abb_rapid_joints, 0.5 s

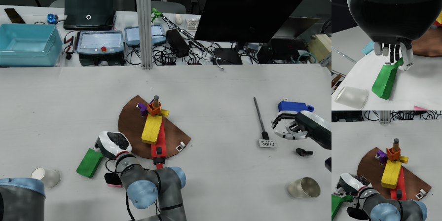R joints 40 -116 127 -193 -66 -37, 460 -506 226, 16 97 -19, 95 -21 -24, 38, tips -29 109 192, -30 162 193, -52 159 185, -19 106 114, -62 116 85. L joints -13 -159 -49 103 43 56, 445 166 47, 1 1 -100, -94 -35 -1, 26, tips -66 -107 175, -63 -154 178, -84 -159 173, -37 -102 119, -79 -117 77. Camera 186 -29 844, 50 -7 -86, -6 -100 5
T_ROB_R: MoveAbsJ [40.0,-116.0,126.9,-192.9,-65.9,-37.0], vmax, fine, tool0;
T_ROB_R: g_MoveTo 38.0;
T_ROB_R: Set_thumb [-29.3,109.2,191.7];
T_ROB_R: Set_index [-30.0,161.8,192.7];
T_ROB_R: Set_middle [-51.5,159.3,185.0];
T_ROB_R: Set_ring [-18.6,106.0,113.9];
T_ROB_R: Set_little [-62.2,116.1,84.8];
T_ROB_L: MoveAbsJ [-13.1,-158.8,-49.2,102.5,43.4,56.1], vmax, fine, tool0;
T_ROB_L: g_MoveTo 26.4;
T_ROB_L: Set_thumb [-66.0,-106.7,175.3];
T_ROB_L: Set_index [-63.4,-154.0,177.8];
T_ROB_L: Set_middle [-83.7,-159.0,172.9];
T_ROB_L: Set_ring [-37.0,-101.9,119.1];
T_ROB_L: Set_little [-79.5,-117.0,76.9];

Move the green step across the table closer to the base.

T_ROB_R: g_MoveTo 40.1;
T_ROB_R: Set_thumb [-29.3,109.5,191.5];
T_ROB_R: Set_index [-30.1,161.3,192.4];
T_ROB_R: Set_middle [-51.5,159.2,184.9];
T_ROB_R: Set_ring [-18.5,106.1,113.8];
T_ROB_L: MoveAbsJ [-12.6,-158.7,-48.3,101.7,42.8,55.7], vmax, fine, tool0;
T_ROB_L: g_MoveTo 0.0;
T_ROB_L: Set_thumb [-65.9,-106.7,175.4];
T_ROB_L: Set_index [-63.4,-153.7,177.7];
T_ROB_L: Set_ring [-36.8,-102.0,118.9];
